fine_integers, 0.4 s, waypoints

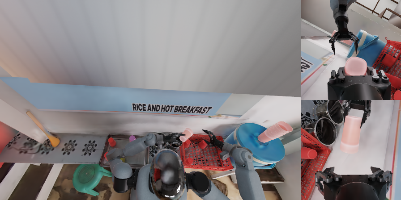R 336 -376 405, 71 43 -56, 47 30 83, 100. L 319 -229 365, 9 -100 0, -47 -5 -88, 59. Camera -77 78 1312, 65 0 -76, 3 -100 3
33645,-37572,40473,11767,21191,11164,10046,31856,-22939,36501,5888,-19527,20045,5853

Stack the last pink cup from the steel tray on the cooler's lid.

34489,-35812,39063,12080,21282,12083,10180,31898,-25340,37161,5193,-19734,20529,1720
